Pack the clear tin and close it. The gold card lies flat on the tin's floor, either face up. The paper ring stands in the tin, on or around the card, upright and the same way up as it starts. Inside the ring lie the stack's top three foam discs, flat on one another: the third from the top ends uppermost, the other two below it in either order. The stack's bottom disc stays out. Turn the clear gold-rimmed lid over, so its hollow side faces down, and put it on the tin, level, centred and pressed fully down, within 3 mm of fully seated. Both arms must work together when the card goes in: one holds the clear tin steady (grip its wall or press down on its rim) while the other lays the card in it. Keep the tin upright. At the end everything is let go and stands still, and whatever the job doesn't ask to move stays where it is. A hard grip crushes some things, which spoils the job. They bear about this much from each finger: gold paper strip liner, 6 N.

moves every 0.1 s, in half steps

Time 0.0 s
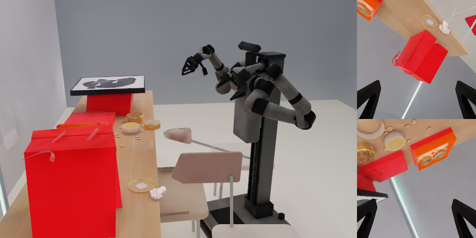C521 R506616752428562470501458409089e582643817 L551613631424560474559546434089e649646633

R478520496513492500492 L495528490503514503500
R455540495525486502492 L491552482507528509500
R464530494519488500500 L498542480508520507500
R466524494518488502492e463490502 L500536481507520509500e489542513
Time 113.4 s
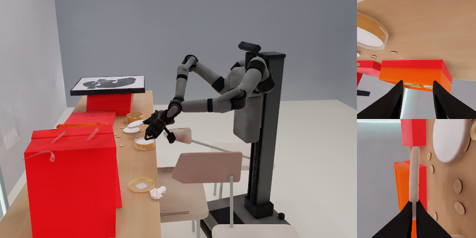C521 R447683722404525510525597498004e518604768 L460674647442574534466516407035e566619629

R521496435499472497500
R520498450501478498500
R525498447500476500500
R533500437500470500500
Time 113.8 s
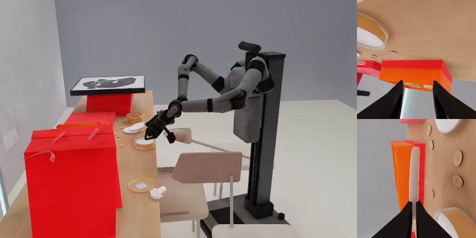C521 R452683712404526494526597502004e518604767 L460674647442574534466516407035e566619629

R531504449501476498500
R527504454501478498500e499506502
R526500450500476500500e501506504
R529504455499478497500
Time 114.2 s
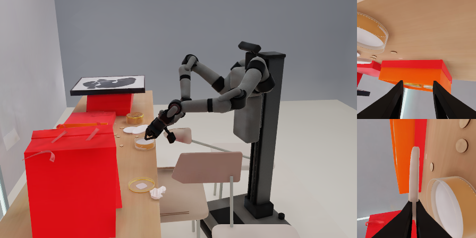C521 R457683702406526479525597506004e518604767 L460674647442574534466516407035e566619629

R521510478501488496500
R514504479501488498500
R515502476500486500500
R517504474501486498500e499508504
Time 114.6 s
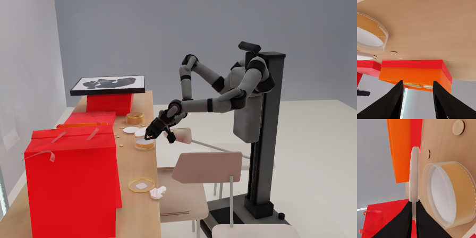C521 R461684698408527471526596508004e518604767 L460674647442574534466516407035e566619629

R514504479501490498500e501510504
R510504482501492498500
R509504486501492498500
R510502482500490500500
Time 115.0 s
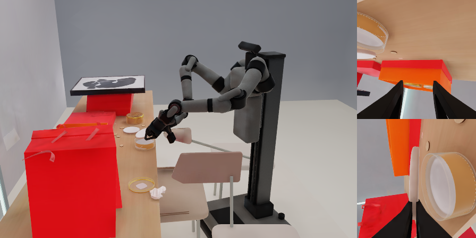C521 R462684695410527467526596509004e518605767 L460674647442574534466516407035e566619629

R512504485500490500500
R511504487503492499500
R507506492
R502502494e499508504
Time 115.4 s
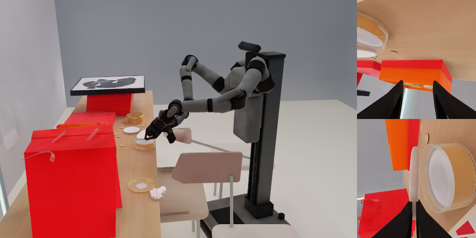C521 R464685693411528464526596510004e518605767 L460674647442574534466516407035e566619629

Re500508506
hold
hold
hold
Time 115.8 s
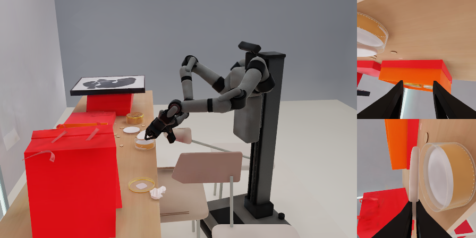C521 R464685693411528463526596511004e518605767 L460674647442574534466516407035e566619629

hold
hold
hold
hold
R496512499
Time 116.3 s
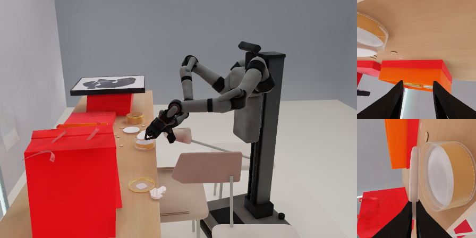C521 R464685693411528463526596511004e518606767 L460674647442574534466516407035e566619629

R492520497
R494522498
R500524500
R498522499
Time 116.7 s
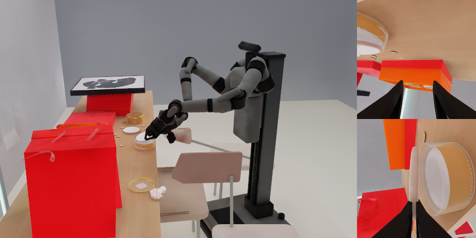C521 R463688692411528463526596510004e517608766 L460674647442574534466516407035e566619629

R496520499
R497516501
R500514500
R498512499
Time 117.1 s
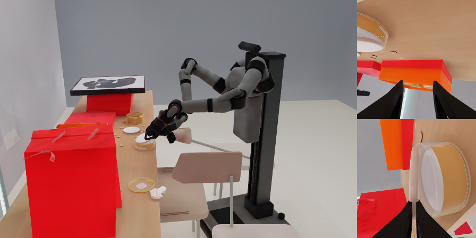C521 R462690692411528463526596510004e517609765 L460674647442574534466516407035e566619629

R498508499500500500512
R499504502500502500512
R500502500500500500507
hold
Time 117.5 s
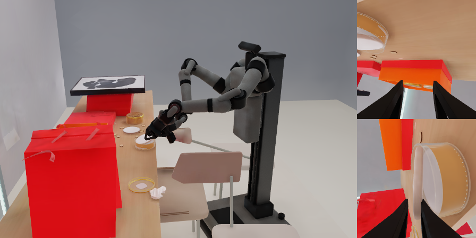C521 R462690692411528463526596510015e517609765 L460674647442574534466516407035e566619629

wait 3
R507498505 L500500483509486499500
R514494507 L499502466517472500500
R526486511 L502508452520464498500
R526478516 L506514451520464497500
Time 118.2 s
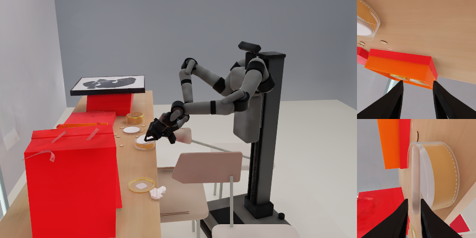C521 R466690693412529463527596512015e518608767 L459674641436570531484528405035e569621627

R518464534497502497500 L504512457520466498500
R511458555494502492500 L501508460519468500500
R499466546496504492500 L502504471513480500500
R492476548496502492516 L501506473511480500500
